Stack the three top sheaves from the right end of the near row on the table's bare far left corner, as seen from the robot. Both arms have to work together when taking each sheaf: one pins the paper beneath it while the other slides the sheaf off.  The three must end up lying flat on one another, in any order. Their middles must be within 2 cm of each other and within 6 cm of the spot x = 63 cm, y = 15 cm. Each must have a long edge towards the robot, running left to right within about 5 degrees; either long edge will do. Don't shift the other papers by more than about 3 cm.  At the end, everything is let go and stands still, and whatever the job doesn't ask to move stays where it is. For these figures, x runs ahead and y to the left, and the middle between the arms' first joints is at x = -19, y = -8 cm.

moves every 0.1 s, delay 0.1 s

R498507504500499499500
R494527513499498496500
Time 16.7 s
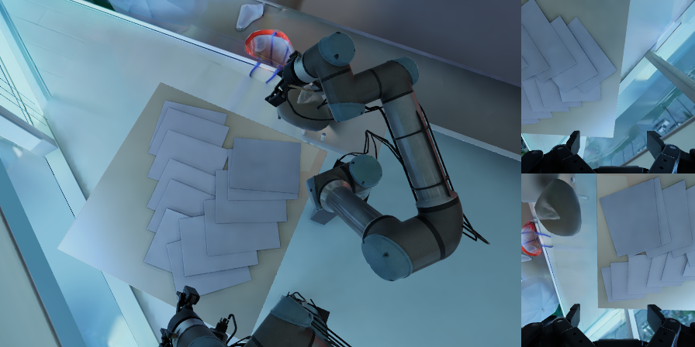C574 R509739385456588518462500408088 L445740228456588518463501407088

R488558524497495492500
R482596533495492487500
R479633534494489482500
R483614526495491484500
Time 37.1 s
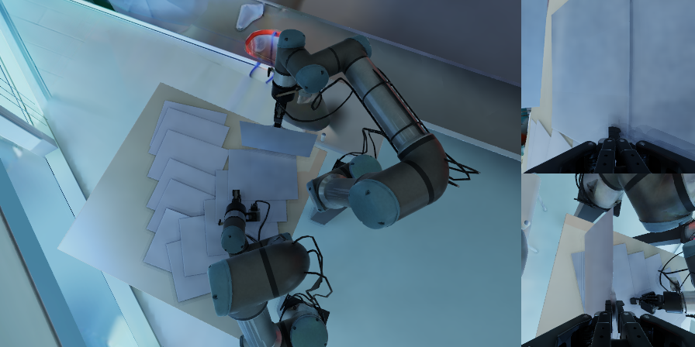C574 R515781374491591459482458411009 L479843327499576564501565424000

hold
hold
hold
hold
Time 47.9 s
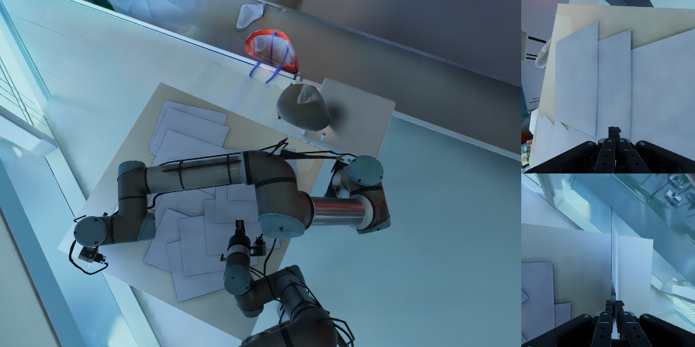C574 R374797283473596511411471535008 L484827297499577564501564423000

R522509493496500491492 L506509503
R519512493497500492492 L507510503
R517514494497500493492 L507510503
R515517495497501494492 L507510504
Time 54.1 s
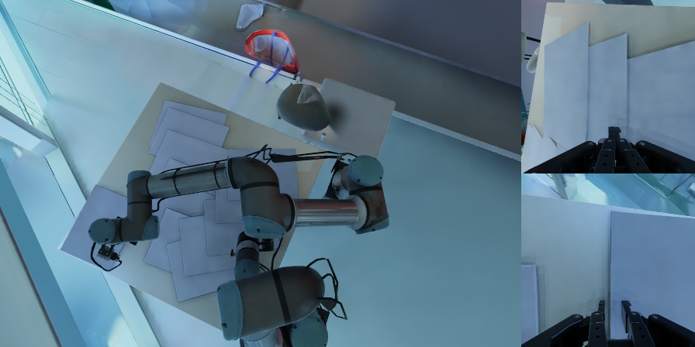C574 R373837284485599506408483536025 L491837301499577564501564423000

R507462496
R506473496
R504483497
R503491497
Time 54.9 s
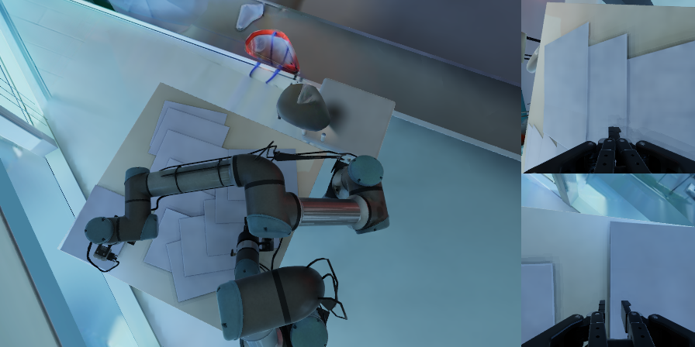C574 R374828284484598506408483536024 L491837301499577564501564423000

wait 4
R499501501
R500500505501499499500
R501500510501497499500
R503499518501495499500
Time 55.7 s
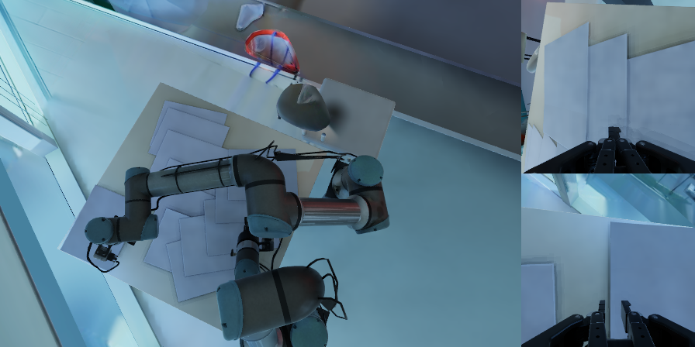C574 R375828284484598506408483536024 L491837301499577564501564423000

R505498527502492498500
R508497535502490498500
R511495542502488498500
R514495549502485497500
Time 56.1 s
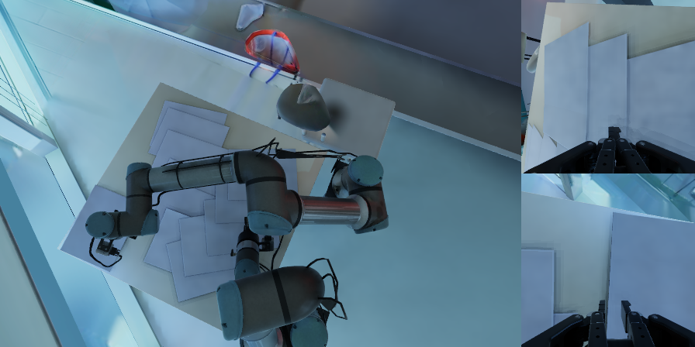C574 R376828289485599507406483530024 L491837301499577564501564423000

R517494555503483497500
R521494561503481497500
R525494566503479496500
R530494570503478496500
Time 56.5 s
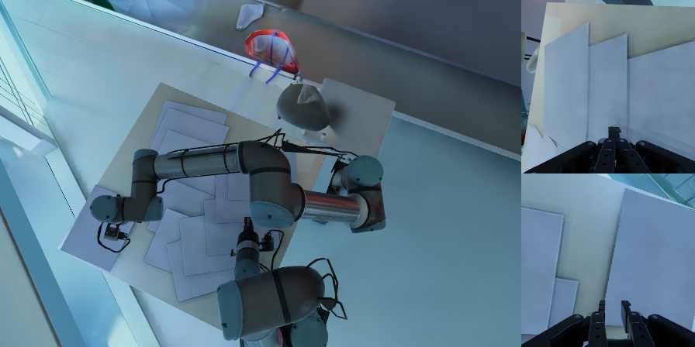C574 R379826302486599507403485517024 L491837301499577564501564423000

R535495573503476496500
R540495575503475496500
R545496576503473495500
R550496577503472495500
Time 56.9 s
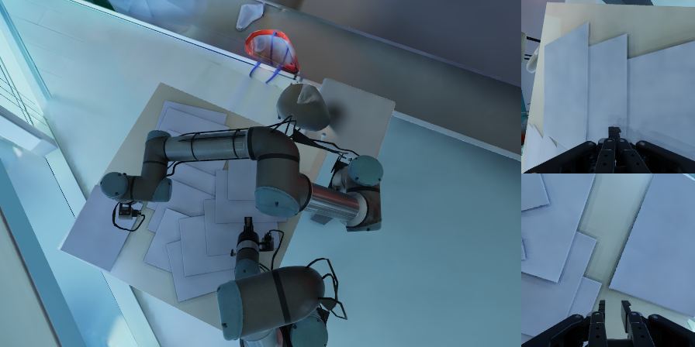C574 R387825319488599507401488497024 L491837301499577564501564423000

R556497577503471495500
R561498576502470495500
R566499574502470495500
R571500571502469495500
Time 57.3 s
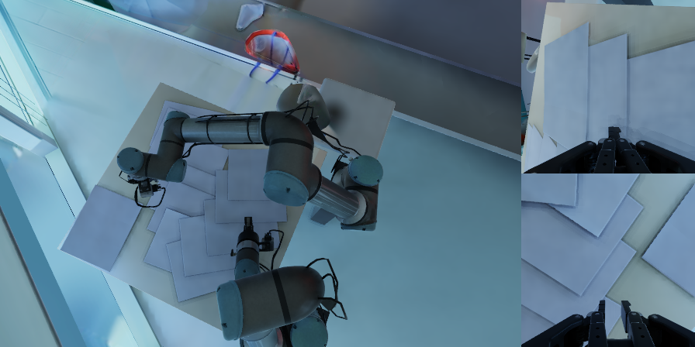C574 R400824338491599507404493474024 L491837301499577564501564423000

R576502568501468495500
R580503564501468495500
R583504559501468495500
R585506554501468495500
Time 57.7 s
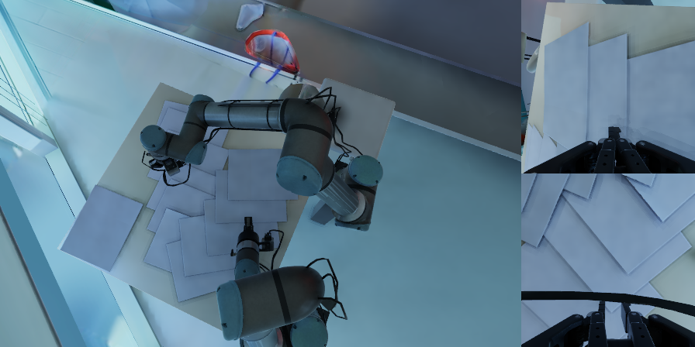C574 R420824357493600506416498446024 L491837301499577564501564423000

R587507548500468495500
R588509543500468495500
R589510537499468496500
R589511531499469496500
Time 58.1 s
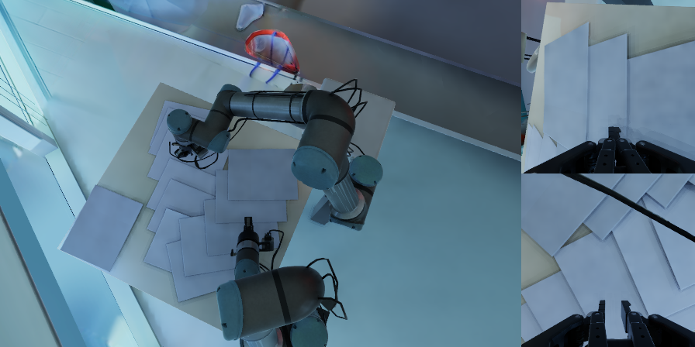C574 R438826367496600506430501428024 L491837301499577564501564423000

R588512525499469497500
R586513520499470497500
R583513515499471497500
R580514511499472497500
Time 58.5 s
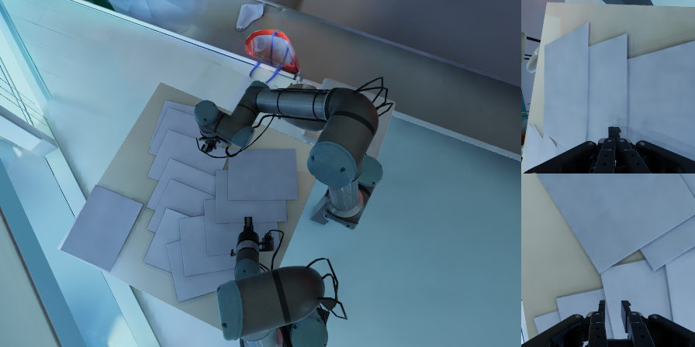C574 R459828374497600504451502413024 L491837301499577564501564423000

R576514506498473498500
R572515503498475498500
R567515499498476498500
R562515497498478499500
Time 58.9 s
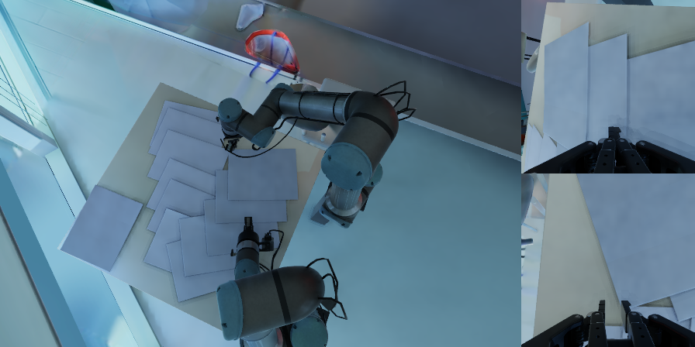C574 R477832376499600502472502404024 L491837301499577564501564423000

R556514495498480499500
R551513494499482499500
R545512493499484499500
R538510493499486499500
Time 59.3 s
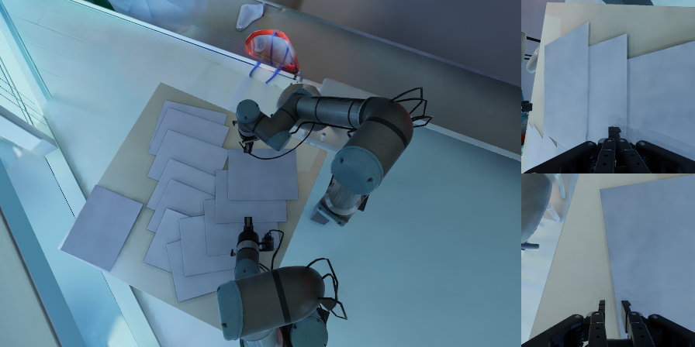C574 R491835376499600501489501401024 L491837301499577564501564423000

R532509493499488499500
R525507495499491500500
R517505496499494500500
R511503497499496500500
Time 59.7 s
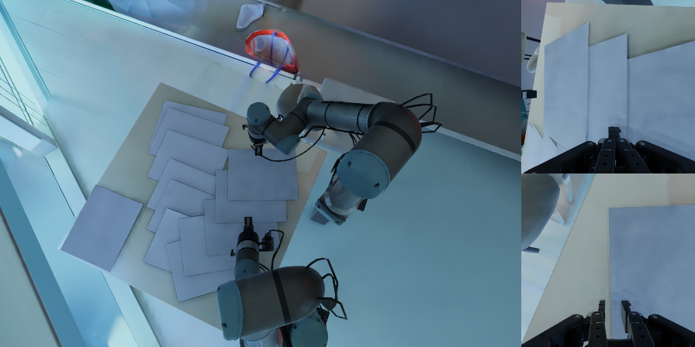C574 R499837374500600500500500400024 L491837301499577564501564423000

R506502498
R503501499
hold
hold
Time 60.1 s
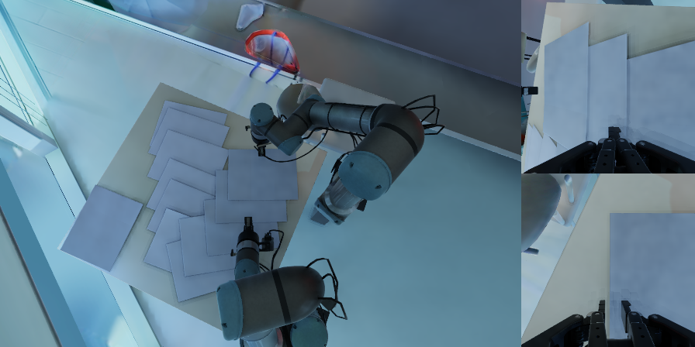C574 R501838374500600500502500400024 L491837301499577564501564423000

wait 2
R500503500 L501502502
R500505500 L501505503
R500507500 L502506505
R500508500 L502507506
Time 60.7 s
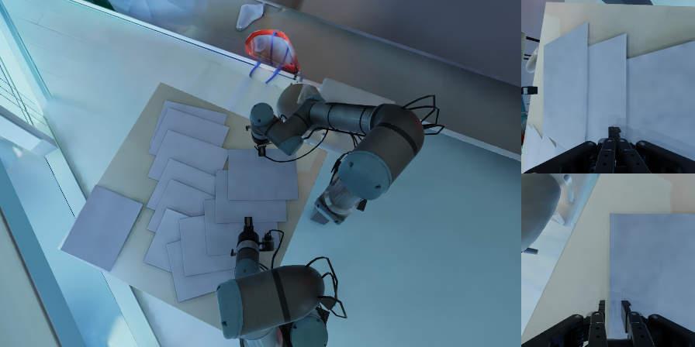C574 R501838374500600500502500400024 L491838301499577564501564423000

R500507500 L502507505
R500507500 L502507505
R500506500 L502506505
R500506500 L502506504
